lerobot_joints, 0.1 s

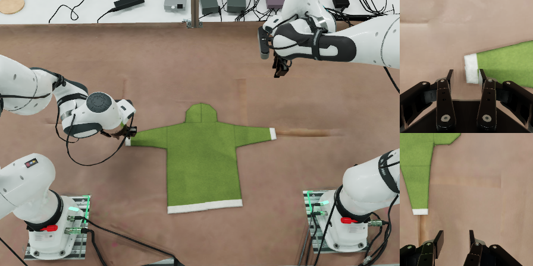R joints 5 -1 20 -125 -2 124 -63, 480 -306 232, -1 0 -100, 100 -2 -1, 43. L joints 39 3 -69 -163 43 168 -73, 306 306 44, 16 1 -99, 0 -100 -2, 42. Camera -233 20 1125, 45 -2 -89, -3 -100 1
{"right_j1.pos": 5.3, "right_j2.pos": -0.6, "right_j3.pos": 19.7, "right_j4.pos": -125.3, "right_j5.pos": -1.8, "right_j6.pos": 124.4, "right_j7.pos": -63.0, "right_grip.pos": 48, "left_j1.pos": 39.0, "left_j2.pos": 3.1, "left_j3.pos": -68.8, "left_j4.pos": -163.1, "left_j5.pos": 42.8, "left_j6.pos": 168.0, "left_j7.pos": -72.5, "left_grip.pos": 48}

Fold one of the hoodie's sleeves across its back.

{"right_j1.pos": 5.3, "right_j2.pos": -0.1, "right_j3.pos": 19.7, "right_j4.pos": -124.8, "right_j5.pos": -1.9, "right_j6.pos": 124.2, "right_j7.pos": -62.9, "right_grip.pos": 48, "left_j1.pos": 36.0, "left_j2.pos": 4.3, "left_j3.pos": -65.4, "left_j4.pos": -162.9, "left_j5.pos": 47.0, "left_j6.pos": 168.7, "left_j7.pos": -77.4, "left_grip.pos": 48}
